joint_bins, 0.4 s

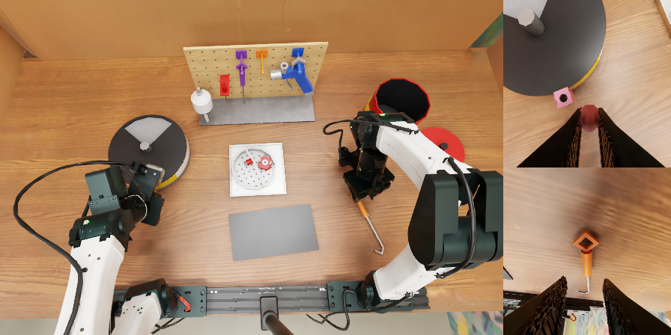R joints 2 107 68 -71 7 -18, 243 -264 56, -35 -13 -93, 35 -94 0, 41. L joints 12 62 35 -37 9 30, 246 277 97, 45 -6 -89, -30 -95 -9, 18. Camera 68 26 801, 34 0 -94, -3 -100 -1

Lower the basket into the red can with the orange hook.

128 128 121 131 127 128 104 176 107 99 173 187 156 0
